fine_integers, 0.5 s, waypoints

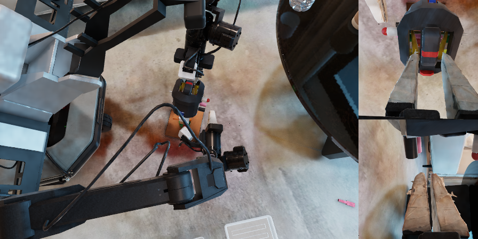R 408 -15 211, 4 99 -17, 12 16 98, 4. L 331 59 331, -7 -32 -94, -97 23 0, 29. Camera 298 -308 987, 0 33 -94, 100 0 0
40800,-1475,21087,-1812,-23587,-19978,359,33115,5910,33074,17765,-22442,3057,2882

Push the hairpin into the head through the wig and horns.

40467,1452,19460,-1825,-23551,-19517,268,33090,5903,33005,17839,-22409,3011,2762
